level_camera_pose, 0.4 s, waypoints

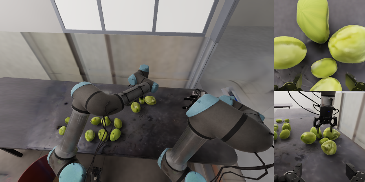R 374 757 611, -81 47 34, 38 -1 92, 87. L 56 852 774, -2 100 -4, 13 4 99, 88. Camera 949, 1 71 70, 100 -1 0
R593689403419547534538499592087 L514713443498600496513504599088

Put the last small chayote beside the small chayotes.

L515733444498600497521504598088
